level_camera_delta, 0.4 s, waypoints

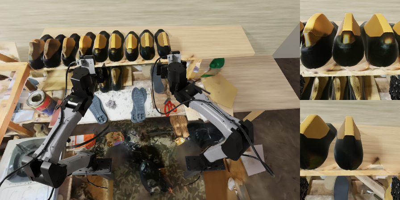R 95 594 584, -8 18 98, 100 -1 8, 93. L -268 586 546, -6 19 98, 100 1 6, 94. Camera 952, 0 85 52, 100 0 0

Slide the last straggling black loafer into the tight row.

done
